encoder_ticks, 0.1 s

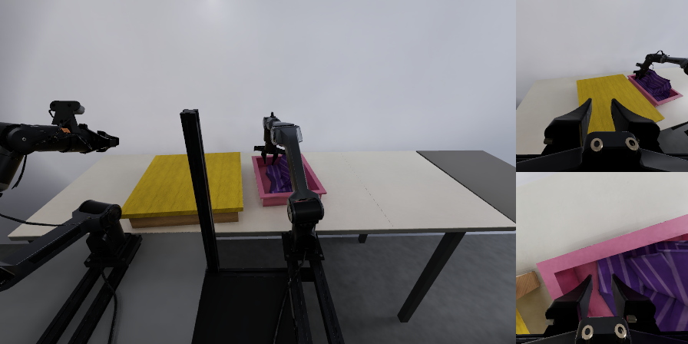R joints 10 142 -122 1 65 20, 523 -231 55, 18 4 -98, -21 -98 -8, 32. L joints -13 9 -47 0 64 0, 107 271 361, 89 -23 -39, -25 -97 0, 32. Camera -518 -143 622, 86 -2 -52, -3 -100 0
2161,3660,657,2057,2784,2272,32,1901,2156,1516,2050,2778,2049,32

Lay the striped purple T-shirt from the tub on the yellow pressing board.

2161,3666,659,2057,2776,2272,32,1901,2156,1516,2050,2779,2049,32
